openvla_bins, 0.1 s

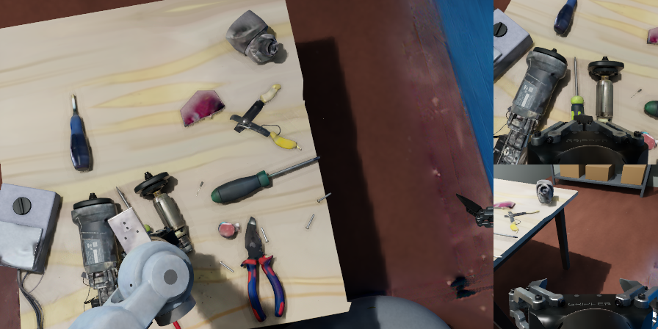R 416 22 1179, -51 -45 74, 79 -58 19, 103. L -171 131 1143, -17 -6 98, 86 -50 12, 0. Camera 1242, 0 -25 -97

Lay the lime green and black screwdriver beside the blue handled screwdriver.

128 128 128 128 128 128 255 131 134 130 128 127 125 99
